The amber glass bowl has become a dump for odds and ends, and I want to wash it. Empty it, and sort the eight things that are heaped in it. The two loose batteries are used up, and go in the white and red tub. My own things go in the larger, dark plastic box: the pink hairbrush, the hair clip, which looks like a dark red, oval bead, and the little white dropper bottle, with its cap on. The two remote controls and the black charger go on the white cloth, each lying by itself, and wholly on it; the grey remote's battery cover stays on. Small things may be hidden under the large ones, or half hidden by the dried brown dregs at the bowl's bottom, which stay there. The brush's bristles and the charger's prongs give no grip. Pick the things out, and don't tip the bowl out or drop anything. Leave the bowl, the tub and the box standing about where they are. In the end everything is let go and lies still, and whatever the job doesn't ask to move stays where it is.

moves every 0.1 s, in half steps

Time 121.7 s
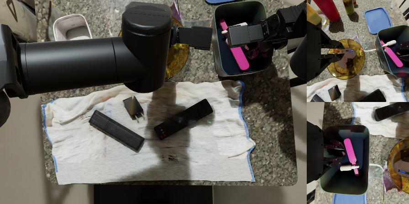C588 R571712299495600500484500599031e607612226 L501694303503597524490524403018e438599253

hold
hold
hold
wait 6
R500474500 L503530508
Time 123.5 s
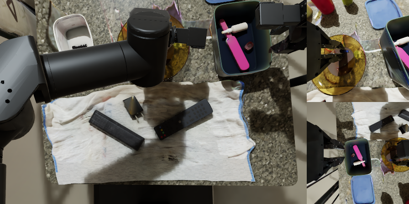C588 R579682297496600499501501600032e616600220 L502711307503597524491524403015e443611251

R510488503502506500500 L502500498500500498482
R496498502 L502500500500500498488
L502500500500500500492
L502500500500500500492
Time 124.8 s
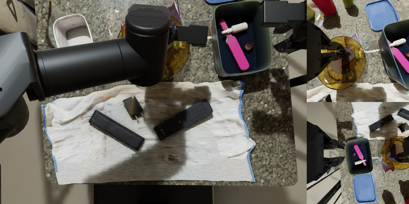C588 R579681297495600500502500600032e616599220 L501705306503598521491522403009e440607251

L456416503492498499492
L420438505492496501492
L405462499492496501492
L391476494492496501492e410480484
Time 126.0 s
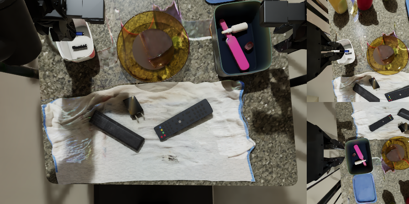C588 R579681297495600500502500600032e616599220 L445690303502600502498502400009e401592241

L480586498494498503492
L499588494e519560506
L499572494e512552501
L504552496
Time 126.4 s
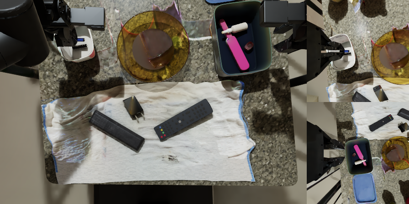C588 R579681297495600500502500600032e616599220 L443706303500600499499499400009e403600242

L504538500
L502518502500500500514
L502506500500500500511
L500500502502500500508
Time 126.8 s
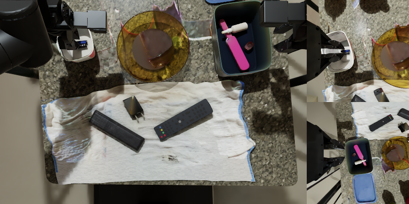C588 R579681297495600500502500600032e616599220 L443709303500600499499499400017e404603242

hold
hold
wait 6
L500468500
L500434500
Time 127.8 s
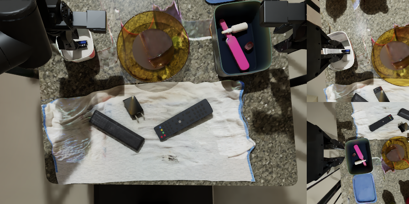C588 R579681297495600500502500600032e616599220 L443706302500600499499499400018e403600241

L501402506
L499388506
L466398500
L433416493
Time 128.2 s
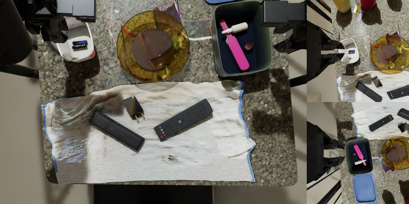C588 R579681297495600500502500600032e616599220 L439686302501600500499500400018e397591238

L445458492
L484488498e487502489
L502502496e498508498
hold
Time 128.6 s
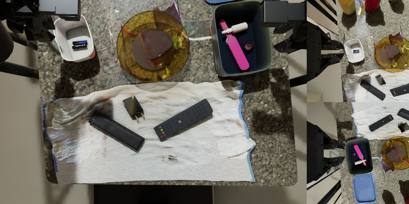C588 R579681297495600500502500600032e616599220 L434682301500600500499500400018e393589235

hold
hold
hold
hold
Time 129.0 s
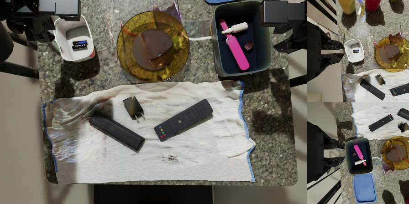C588 R579681297495600500502500600032e616599220 L435682301501600500499500400018e393589235

hold
hold
hold
hold
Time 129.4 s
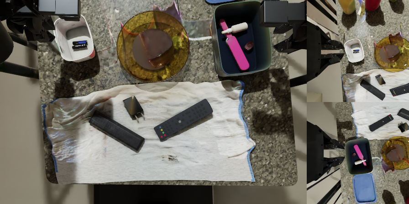C588 R579681297495600500502500600032e616599220 L435682301501600500499500400018e393589235

hold
hold
hold
hold
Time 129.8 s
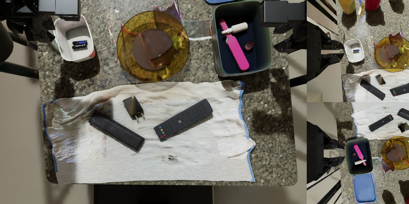C588 R579681297495600500502500600032e616599220 L434682301500600500499500400018e393589235

hold
hold
hold
hold
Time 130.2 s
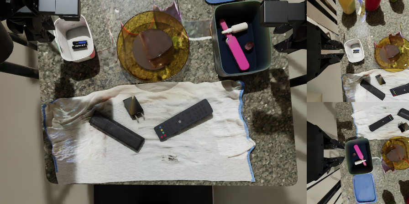C588 R579681297495600500502500600032e616599220 L434682301500600500499500400018e393589235

done
